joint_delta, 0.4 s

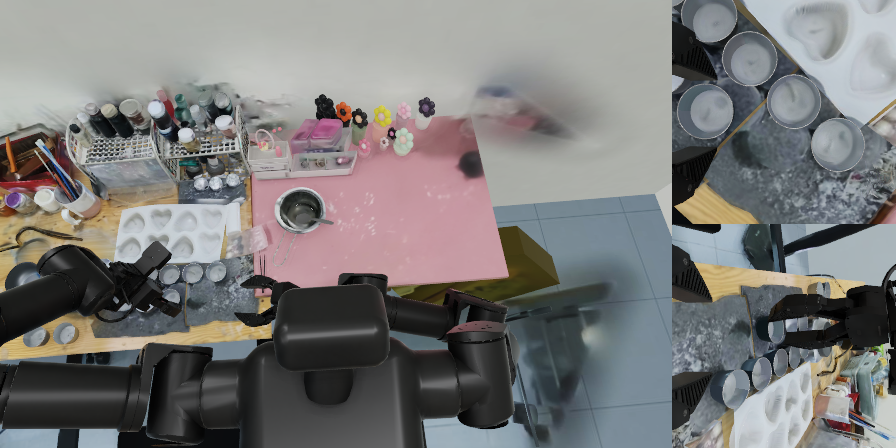R joints -20 -28 69 -126 -26 39 2, 234 213 48, 17 87 -46, 98 -19 0, 66. L joints 2 122 -35 -130 76 31 -11, 254 408 24, 7 -7 -99, -72 -69 0, 63. Camera -24 -9 1160, 38 -2 -93, -6 -100 0

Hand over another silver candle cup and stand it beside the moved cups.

R500500500500500500500501 L525469511517495507516490
